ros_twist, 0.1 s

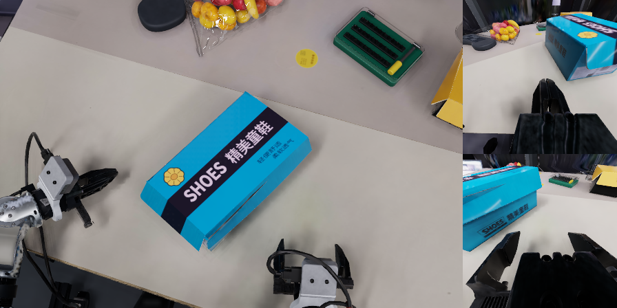R 297 -83 55, 88 29 -37, 33 -94 3, 83. L 282 272 53, 80 -51 -31, -54 -84 -2, 1. Camera 84 -36 883, 35 15 -93, 40 -92 0

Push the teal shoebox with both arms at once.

right_twist: {linear: {x: -0.025, y: 0.059, z: 0.005}, angular: {x: 0.06, y: 0.01, z: 0.11}}
right_gripper: {position: 0.083}
left_twist: {linear: {x: -0.024, y: -0.057, z: 0.005}, angular: {x: -0.01, y: 0.05, z: -0.25}}
left_gripper: {position: 0.000}
